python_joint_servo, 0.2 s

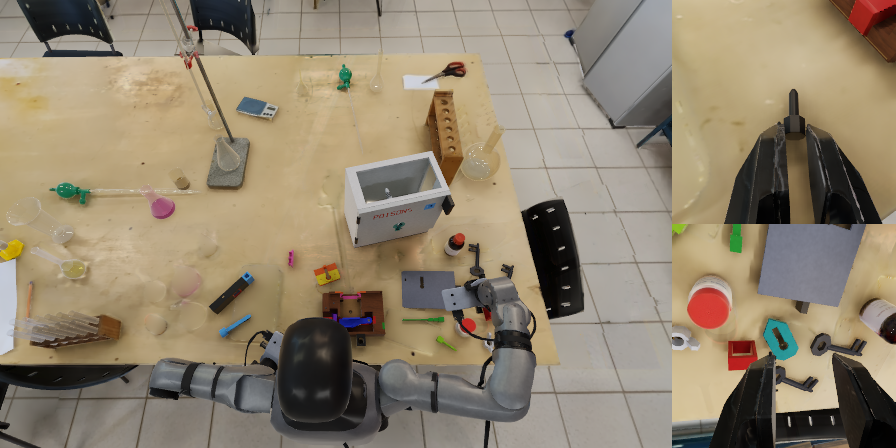R joints -86 -117 88 0 13 -22 64, 222 -349 166, 26 -3 -97, 95 20 25, 31. L joints -27 88 -108 -47 -36 -17 53, 128 110 20, 67 -38 -63, -50 -87 -1, 11. Camera -12 -25 1024, 44 1 -90, 0 -100 -1
right.servo_j([-1.502, -2.048, 1.530, 0.007, 0.225, -0.380, 1.110])
right.gripper.move(0.031)
left.servo_j([-0.477, 1.540, -1.876, -0.825, -0.635, -0.295, 0.929])
left.gripper.move(0.011)

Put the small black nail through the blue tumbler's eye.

left.servo_j([-0.528, 1.638, -1.874, -0.911, -0.549, -0.228, 0.871])
left.gripper.move(0.000)
